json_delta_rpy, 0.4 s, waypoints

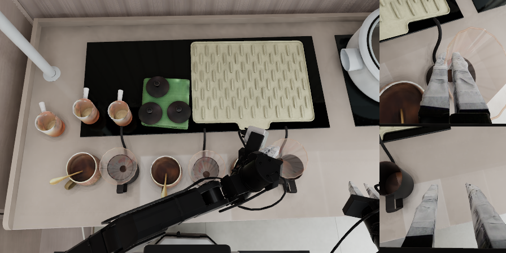R 216 -408 192, 73 -15 -67, -20 -98 0, 34. L 312 -222 161, 60 -64 -49, -42 -77 49, 7. Camera 154 -1 853, 30 -1 -95, 0 -100 1

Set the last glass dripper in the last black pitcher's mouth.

{"right": {"position": {"x": 0.1, "y": 0.1, "z": -0.2}}, "left": {"position": {"x": -9.2, "y": -25.2, "z": -15.7}, "rotation": {"roll": 0.2, "pitch": 0.3, "yaw": -3.1}, "grip": 0.00}}
